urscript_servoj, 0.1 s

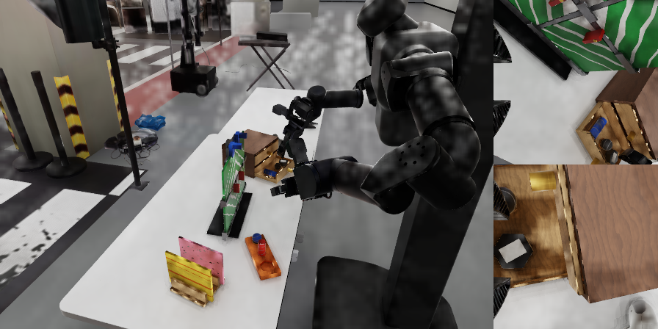R joints 8 -39 5 -112 -106 40 -76, 340 -329 79, 23 -14 -96, -51 -86 0, 53. L joints 7 77 -34 -135 45 20 0, 307 127 178, 42 -64 -64, -84 -54 -1, 35. Camera 221 1039 797, 19 -85 -50, -98 -21 0
servoj([0.1429, -0.6785, 0.0913, -1.9492, -1.8494, 0.6933, -1.3320]) # right
rq_move(118) # right
servoj([0.1269, 1.3385, -0.5913, -2.3533, 0.7856, 0.3424, -0.0084]) # left
rq_move(166) # left

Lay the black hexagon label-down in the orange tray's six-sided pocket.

servoj([0.1245, -0.6794, 0.0968, -1.9264, -1.8638, 0.7019, -1.3371]) # right
rq_move(117) # right
rq_move(163) # left
